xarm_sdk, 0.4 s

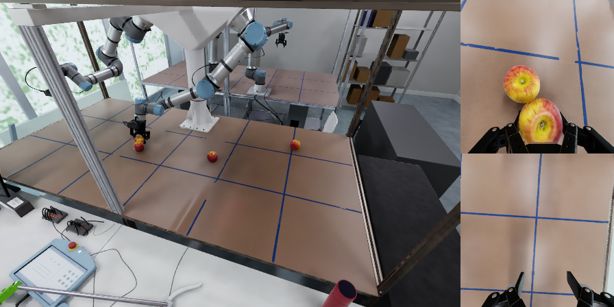R 442 -835 209, 0 -5 -100, 8 -100 5, 87. L 439 -279 26, 26 -11 -96, 7 -99 13, 77. Camera 1492 742 899, -77 -24 -60, -30 95 1
right.set_servo_cartesian([441.6, -834.8, 209.2, 177.4, 0.3, 4.6])
right.set_gripper_position(847)
left.set_servo_cartesian([438.7, -279.0, 25.8, 172.1, -14.4, 6.1])
left.set_gripper_position(744)

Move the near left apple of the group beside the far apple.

right.set_gripper_position(848)
left.set_servo_cartesian([443.6, -276.9, 23.4, 172.1, -14.4, 6.1])
left.set_gripper_position(850)
